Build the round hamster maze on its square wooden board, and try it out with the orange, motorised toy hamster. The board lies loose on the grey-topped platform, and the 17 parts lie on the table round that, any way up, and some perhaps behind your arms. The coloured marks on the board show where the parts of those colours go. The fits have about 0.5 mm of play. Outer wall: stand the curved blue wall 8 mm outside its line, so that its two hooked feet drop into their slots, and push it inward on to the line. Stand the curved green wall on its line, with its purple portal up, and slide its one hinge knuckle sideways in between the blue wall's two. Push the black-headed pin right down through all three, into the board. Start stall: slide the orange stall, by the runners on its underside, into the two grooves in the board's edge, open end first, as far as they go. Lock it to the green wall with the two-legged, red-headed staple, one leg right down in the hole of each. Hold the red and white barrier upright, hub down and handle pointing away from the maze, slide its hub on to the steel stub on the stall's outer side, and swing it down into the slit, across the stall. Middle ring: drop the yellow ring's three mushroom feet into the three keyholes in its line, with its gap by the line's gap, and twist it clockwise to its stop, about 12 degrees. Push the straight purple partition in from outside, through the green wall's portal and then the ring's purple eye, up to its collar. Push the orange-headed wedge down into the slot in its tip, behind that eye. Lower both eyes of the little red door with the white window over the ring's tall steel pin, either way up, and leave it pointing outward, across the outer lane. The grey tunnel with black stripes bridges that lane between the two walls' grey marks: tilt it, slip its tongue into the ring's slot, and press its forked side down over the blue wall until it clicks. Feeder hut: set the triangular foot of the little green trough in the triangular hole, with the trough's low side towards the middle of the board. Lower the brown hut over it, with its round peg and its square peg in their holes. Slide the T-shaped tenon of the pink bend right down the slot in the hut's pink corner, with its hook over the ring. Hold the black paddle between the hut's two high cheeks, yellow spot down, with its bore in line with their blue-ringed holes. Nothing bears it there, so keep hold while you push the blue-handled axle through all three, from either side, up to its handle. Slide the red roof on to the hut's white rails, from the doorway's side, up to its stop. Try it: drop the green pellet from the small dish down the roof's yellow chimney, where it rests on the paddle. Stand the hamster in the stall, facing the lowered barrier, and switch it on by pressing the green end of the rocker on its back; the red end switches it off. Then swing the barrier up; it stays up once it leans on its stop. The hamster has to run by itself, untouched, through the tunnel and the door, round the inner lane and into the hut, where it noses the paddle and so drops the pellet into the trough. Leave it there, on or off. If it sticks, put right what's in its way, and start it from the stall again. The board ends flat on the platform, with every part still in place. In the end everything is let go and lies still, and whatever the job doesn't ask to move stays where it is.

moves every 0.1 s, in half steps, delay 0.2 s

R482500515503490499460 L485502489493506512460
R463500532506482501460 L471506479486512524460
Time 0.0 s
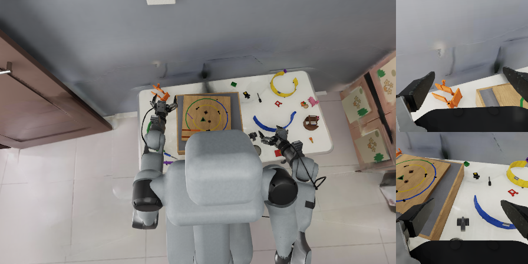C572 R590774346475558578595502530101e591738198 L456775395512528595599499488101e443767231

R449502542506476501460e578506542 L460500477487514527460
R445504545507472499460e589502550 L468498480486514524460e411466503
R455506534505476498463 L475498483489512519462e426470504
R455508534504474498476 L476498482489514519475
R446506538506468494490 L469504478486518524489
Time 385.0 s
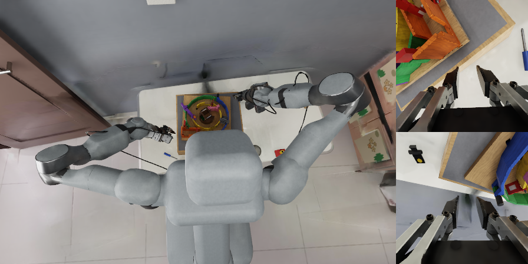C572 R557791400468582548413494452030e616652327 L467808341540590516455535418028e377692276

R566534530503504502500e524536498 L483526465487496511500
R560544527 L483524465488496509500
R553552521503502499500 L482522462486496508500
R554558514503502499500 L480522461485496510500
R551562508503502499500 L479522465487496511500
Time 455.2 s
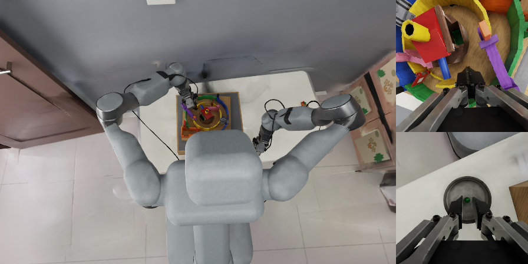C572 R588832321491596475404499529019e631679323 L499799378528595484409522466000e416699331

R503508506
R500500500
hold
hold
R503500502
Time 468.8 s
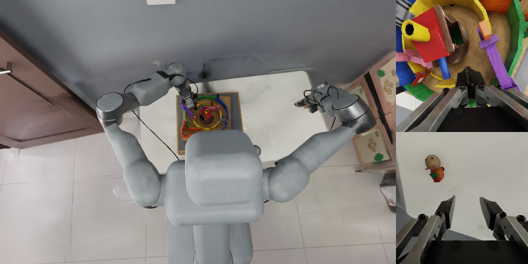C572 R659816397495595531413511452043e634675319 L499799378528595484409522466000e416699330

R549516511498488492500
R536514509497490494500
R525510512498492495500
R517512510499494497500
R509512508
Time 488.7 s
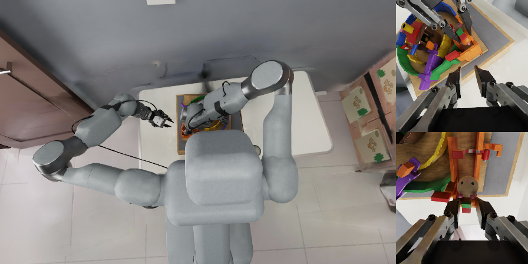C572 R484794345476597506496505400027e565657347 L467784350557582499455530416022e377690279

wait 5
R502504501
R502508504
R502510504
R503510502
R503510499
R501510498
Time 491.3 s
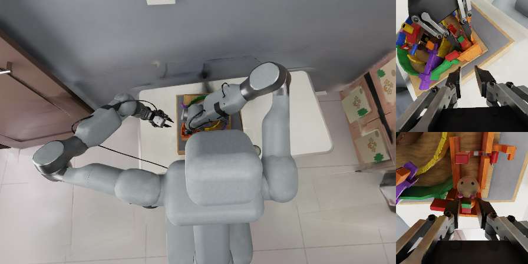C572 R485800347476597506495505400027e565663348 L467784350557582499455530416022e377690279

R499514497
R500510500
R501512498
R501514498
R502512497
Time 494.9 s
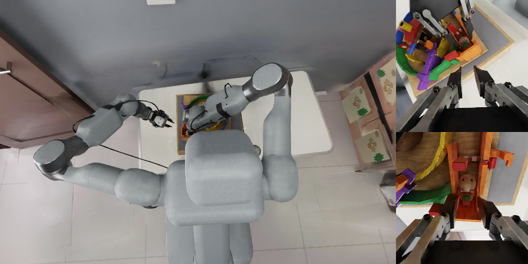C572 R487799346476597506493505400035e569665349 L468784350555583498456528415018e378691280

R533472514493534505500e539470488 L510502499500502504495
R537476516491536504500e538468485 L513502498498502503495
R540476518492534502500 L510502499497500505495
R541478521491536504500 L511502497497500505495
R540478518491536504500 L513502498498500503495
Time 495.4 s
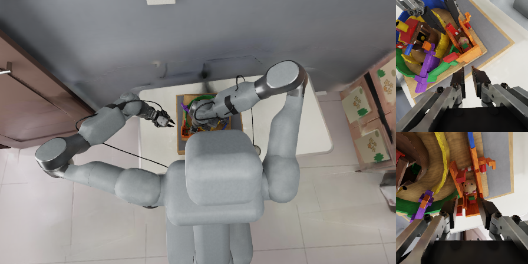C572 R494792348475597505465496406035e579659346 L470786349552586497455524414011e378691282

R539482517491536504500 L513504498498500503495
R535484515491534504500e533478482 L513504498499500506500
R539488517491534504500e531478481 L513502498499502506500
R542486519492536502500 L514502496497502505500
R546488519492536502500 L511504497497500505500
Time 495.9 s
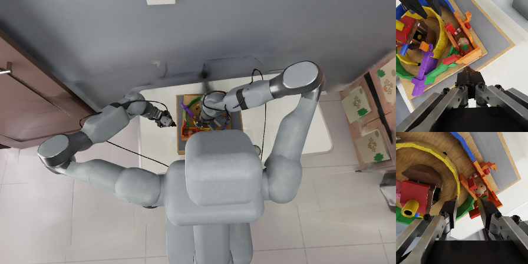C572 R504787351473596505437486423035e590656342 L472787349548588496455521413000e379691285

R544490520491536504500 L511502497497500505500
R544492520491536504500 L511502497497500505500
R544494520491536504500 L513502498499500506500
R542494519489536503500 L514502496
R540496518489536503500 L514502496498502503500
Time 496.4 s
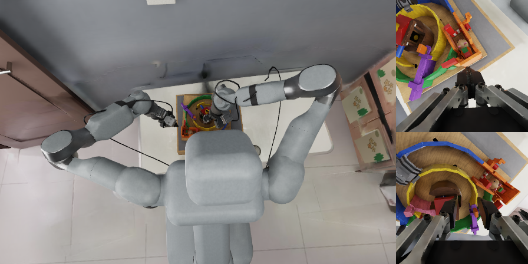C572 R514784354472596505416478450035e601654337 L475788348543590494455516412000e381691289

R540496523492536502500 L511504497497500505500
R545496521490536501500 L512504500497500505500
R545496521489536503500 L513504498497500505500
R545498526491536504500 L513504498499500506500
R546500524491536504500 L511502497499500506500
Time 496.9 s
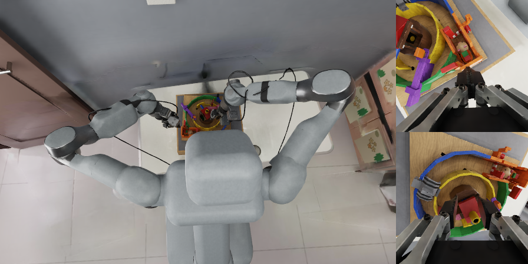C572 R524783357471596504406472482035e611654332 L477789348539592493454512412000e383692293

R547500522489536503500 L511502497497502505500
R545500523490538501500 L511504497497502505500
R540500523490538501500 L509504500499500506500
R542500519489536503500 L510504499499500506500
R546500524489536503500 L513504498497500505500
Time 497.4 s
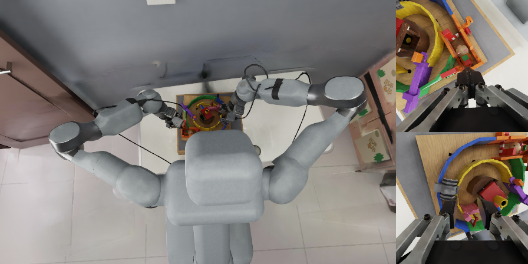C572 R534783361470595504406469517035e620656327 L480790347534593491454508412000e385692298

R548500525489536503500 L513504498497500505500
R546502524490536501500 L510504499497500505500
R547502522490536501500 L510504499497500505500
R547502522489536503500 L510506499499498506500
R547502522487538502500 L510506499
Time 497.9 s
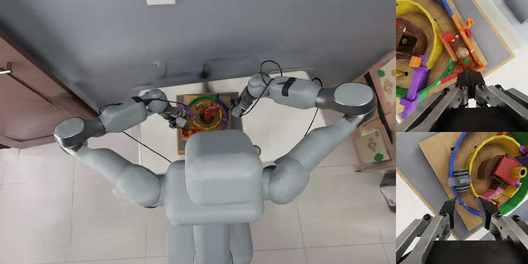C572 R543783365468595504418471549035e626658321 L482792346530595489454504411000e388692303

R544502520487536502500 L510504499498500503500
R543502522490536501500 L508506498497500505500
R547504522490536501500 L508506498497500505500
R547504522487536502500 L507508499499500506500
R549504523487538502500 L507508499
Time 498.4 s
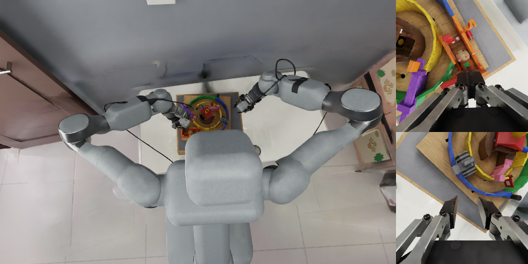C572 R553783369468595504439476576035e631661317 L484793346525596488455501411000e390693307

R549506523488536500500 L505506498498500503500
R549508519487536502500 L503508499
R546508519487536502500 L503508499
R545510518488536500500 L501510498
R541508516488532500500 L502508501e506494510
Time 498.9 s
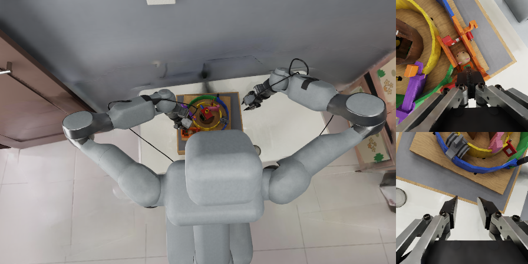C572 R563783374466594503468485593035e635663313 L486795345523597487455498411000e392693310

R536508513490526501500 L502506501e506494510
R532508513493522501500 L502502501
R521506507496514500500 L502502501
R518506505496512500500
R516506504496512500500 L502502501
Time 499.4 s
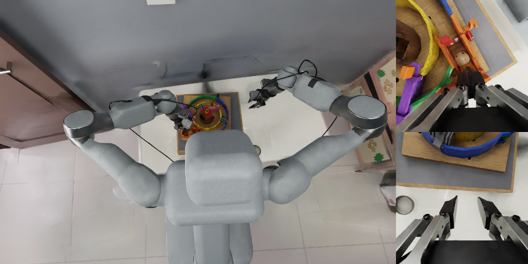C572 R571784378466594503491493599035e637665312 L486797345522597487455498410000e393693311

R517508507496510500500
R515508506496510500500 L502502501
R517508507496512500500 L502504501
R515508506497510501500 L502504501
R511506504498506499500
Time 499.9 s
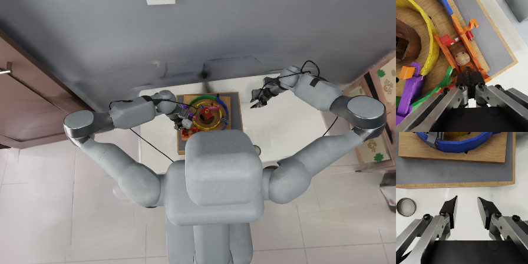C572 R573786379466594502500498600035e637666312 L486797345522597487456498410000e393693311

R507502504
R502500504
hold
hold
hold
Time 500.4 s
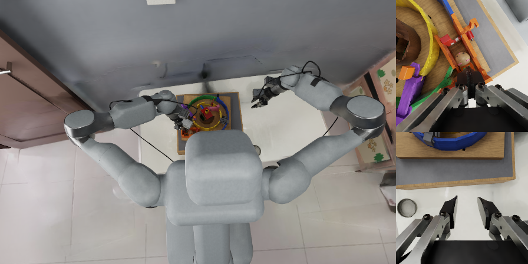C572 R575786380467594502504499600035e637667312 L486798345522597487455498410000e393693311

hold
L500504500
L500506500
L500508500
L499508502
L500510500
L500512500
L500512500
L497512501
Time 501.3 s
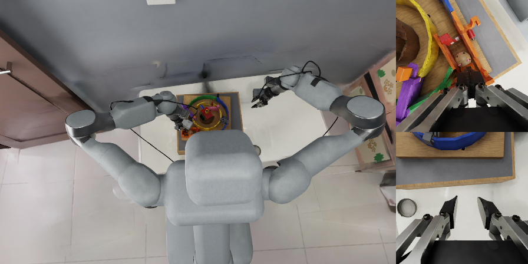C572 R575786380467594502504499600035e637667312 L486800345523597487455498410000e394694311

L496510500
L500500500
L500500500500500500500
hold
hold
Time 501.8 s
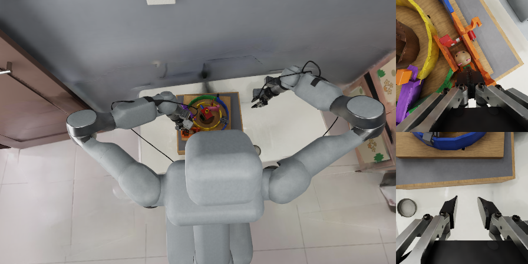C572 R575786380467594502504499600035e637667312 L487800345523596487455499411000e394694312

hold
hold
L497494501
L497486501
L495470504
L494456506
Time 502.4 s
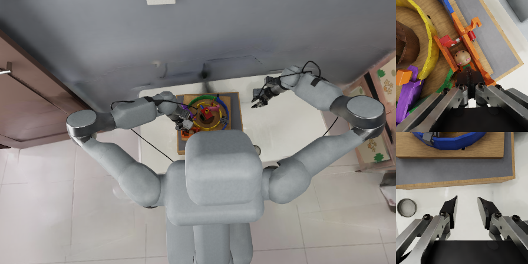C572 R575786380467594502504499600035e637667312 L487800345523596487455498411000e394694312

L499456511503510499500
L502462508505518498500
L512470507509528500526
L519478504511536501526
L524482502511538501520
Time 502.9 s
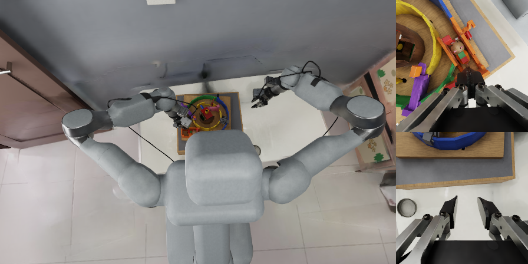C572 R575786380467594502504499600035e637667312 L485792346521597486447500415003e393690311

L521486500508538502506
L523488499508538502500
L522490501508538502500
L520490502507538504500
L520488505509536505500e536468534
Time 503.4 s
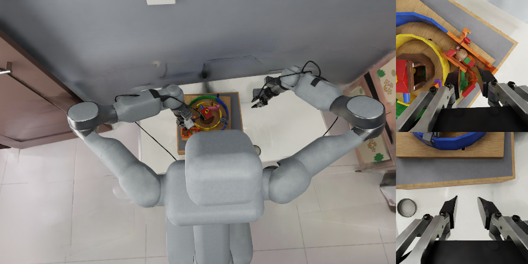C572 R575786380467594502504499600035e637667312 L490789346516598488421505438025e399687318

L521488503509536505500e539464533
L519490504508538507500
L521492500508538507500
L521492503508536507500
L520496502507538508500
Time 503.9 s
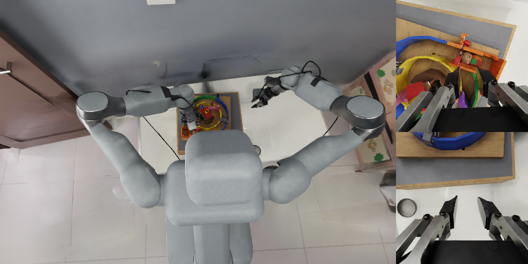C572 R575786380467594502504499600035e637667312 L495788346508599491405504469025e407681326

L520498502507536508500e550468530
L512498502504520505500e535466520
L502502504504510505500
L501510503502508504500
L505512498502510501500
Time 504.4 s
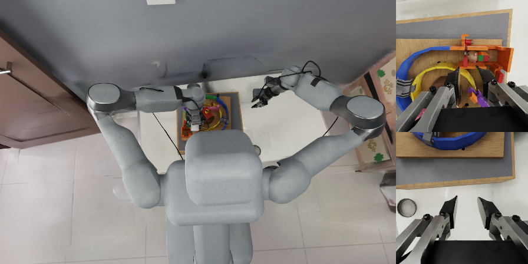C572 R575786380467594502504499600035e637667312 L499788346500600495400500495025e417677332

L504514500502510501500
L504512498501508503500
L504506498e511490504
Le506488501
L499496502
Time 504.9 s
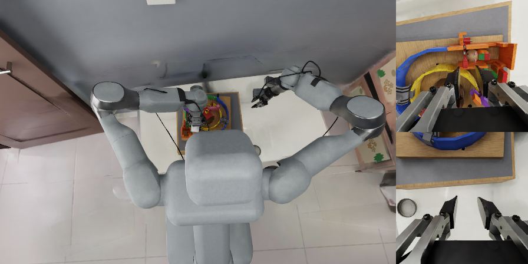C572 R575786380467594502504499600035e637667312 L499791346498600496400498502025e419677333

L502496501
L503496499
L503496499
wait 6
L501506498
L502512497
L502516497501500498500
L501518498
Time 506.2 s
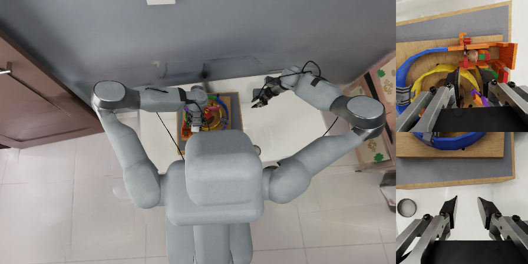C572 R575786380467594502504499600035e637667312 L500791346498600496400498502025e420676334

L499520497
L498520499
L498518499
L498518499
L498518499
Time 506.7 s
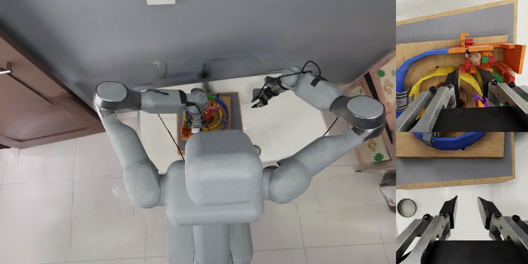C572 R575786380467594502504499600035e637667312 L500795346498600497400499502025e421678334

L498518499
L499512502
L499506502500500500495
L499504502500500500495
L497504501500500500495
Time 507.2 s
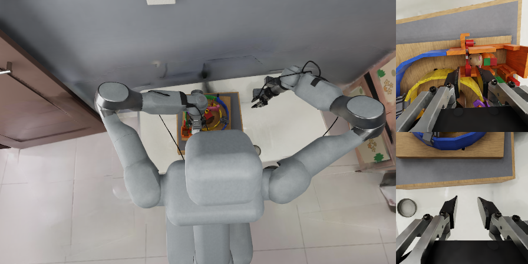C572 R575786380467594502504499600035e637667312 L500798346498600497400499502025e421680335

L497504501500500500495
L498502499500500500495
L498502499500500500495
L499502502500500500495
L499502502500500500495
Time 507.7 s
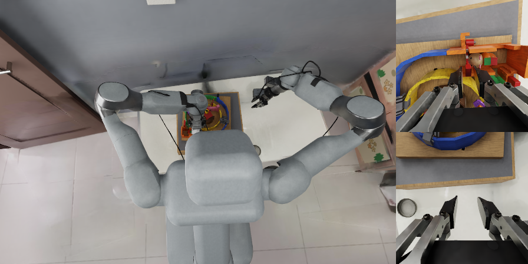C572 R575786380467594502504499600035e637667312 L500798346499600497400499502017e421680335

L497502501500500500495
L497502501500500500495
L500502500500500500495
L499502502500500500495
L497502501500498500495
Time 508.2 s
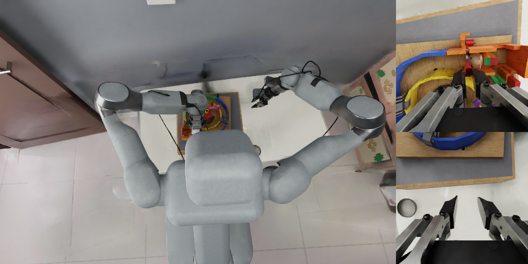C572 R575786380467594502504499600035e637667312 L500798346499600496400499502010e421680335

L497502501500498500495
L498502499500500500508
L498502499
hold
hold
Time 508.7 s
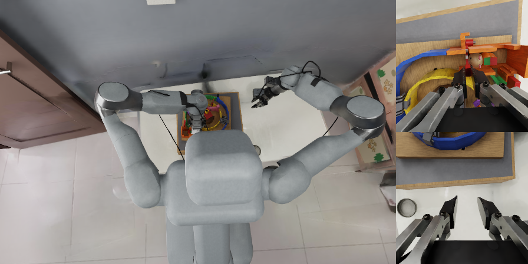C572 R575786380467594502504499600035e637667312 L500798346499600496400499502009e421680335

hold
L500492491
L501480482
L502478476
L503480474
L502484471
L502486469
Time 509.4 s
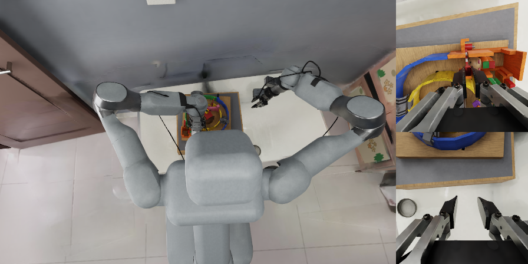C572 R575786380467594502504499600035e637667312 L500795343498600497400498502009e420678334

L503490467
L502492464
L502496464
L502500464
L501506466
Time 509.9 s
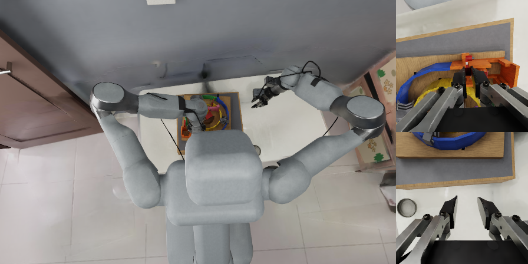C572 R575786380467594502504499600035e637667312 L500793336498600497400498502009e419677333

L501508466
L502512469
L501512470
L500512475498500499508
L502508485
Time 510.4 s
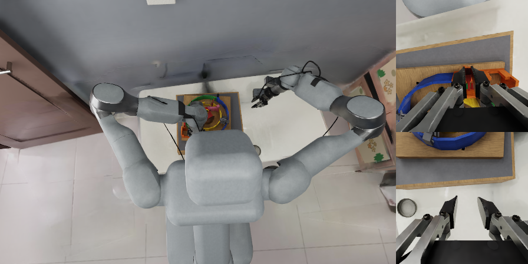C572 R575786380467594502504499600035e637667312 L500794330498600497400498502010e418678333

L501508489
L501510489
L501512487
L501512487
L500506491
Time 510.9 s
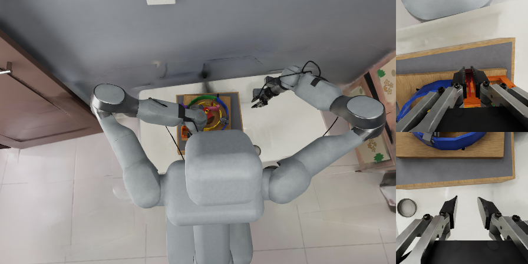C572 R575786380467594502504499600035e637667312 L500796327499600497400499502010e418680333

L500502496
hold
hold
hold
hold
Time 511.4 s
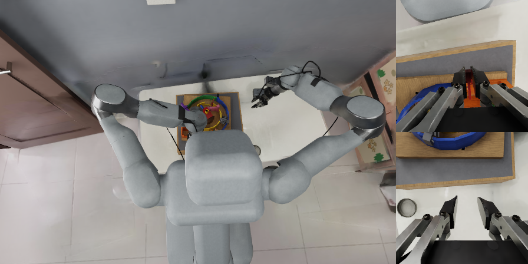C572 R575786380467594502504499600035e637667312 L499797325499600497400499502009e418680333

hold
L503500499500500500514
L502500501500500500514
L500500500500500500510
hold
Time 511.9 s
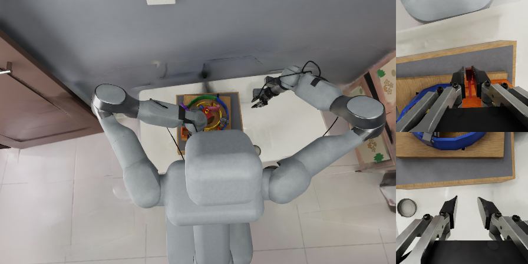C572 R575786380467594502504499600035e637667312 L500797325499600497400499502016e418680333

hold
hold
hold
hold
hold
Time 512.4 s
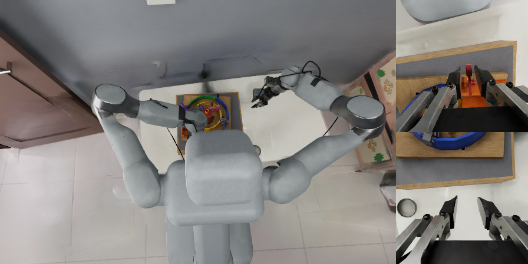C572 R575786380467594502504499600035e637667312 L500797325499600496400499502022e418680333

hold
hold
hold
hold
hold
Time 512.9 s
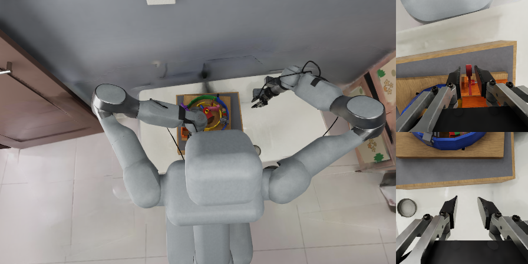C572 R575786380467594502504499600035e637667312 L500797325499600496400499502022e418680333

hold
hold
hold
hold
hold
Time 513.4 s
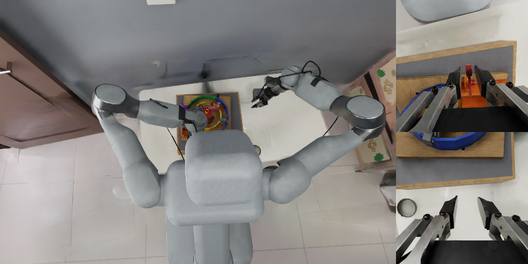C572 R575786380467594502504499600035e637667312 L500797325499600496400499502022e418680333

hold
hold
hold
hold
hold
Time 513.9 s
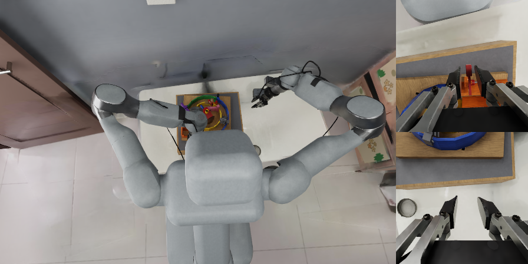C572 R575786380467594502504499600035e637667312 L500797325499600496400499502022e418680333

hold
hold
L500490500
L499480502
L501464503
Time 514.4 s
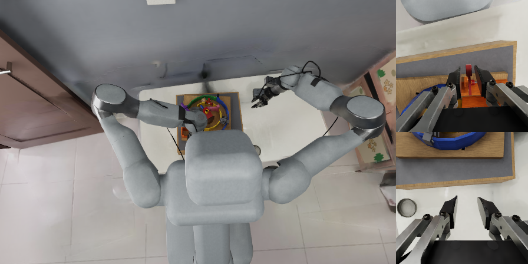C572 R575786380467594502504499600035e637667312 L500797325499600496400499502022e418680333

L502452504
L504454518503494499500
L505458532505488498500
L504466553506478497528
L505472569508472498528
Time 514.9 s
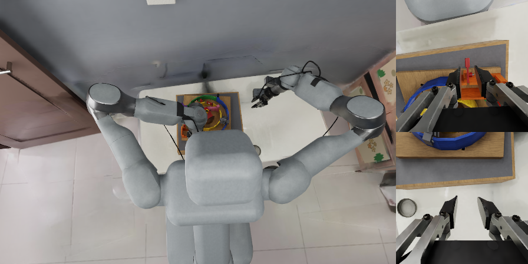C572 R575786380467594502504499600035e637667312 L500788327499600497400499499022e416675331

L502480561505476498520e500478496
L503476559506478497506e498476495
L499474566506472497500
L501478556505476496500
L499474559505476496500
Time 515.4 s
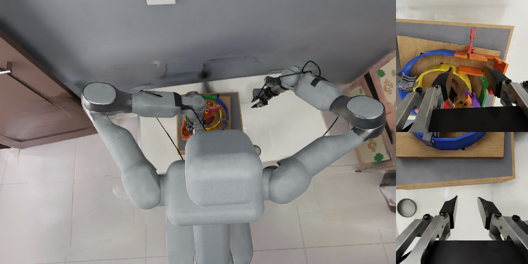C572 R575786380467594502504499600035e637667312 L500782341501600501403502477049e415671330

L499468564503472495500
L498472556505476496500
L497468558503474495500
L496460564502466492500e495480493
L496468560504474493500e497480494
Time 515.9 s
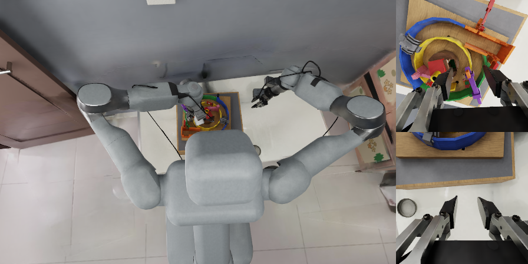C572 R575786380467594502504499600035e637667312 L500776355504600505410506456049e413670328

L496484535504488498500
L498494515500492500500
L498494515499492497500
L500492516501494498500
L500492516501492498500
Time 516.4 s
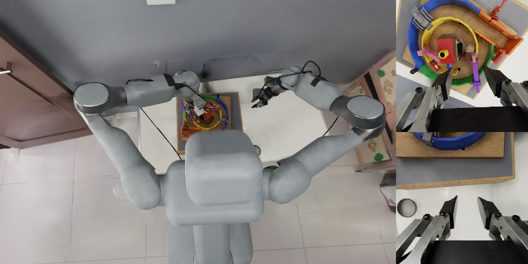C572 R575786380467594502504499600035e637667312 L500771365507599507419510442049e412667327

L501494510
L502496505
hold
hold
hold
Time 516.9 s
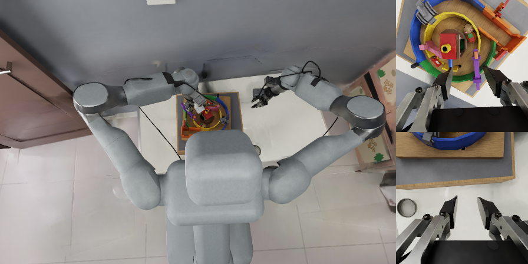C572 R575786380467594502504499600035e637667312 L499770367508599507422511439049e412667327

hold
hold
hold
hold
hold
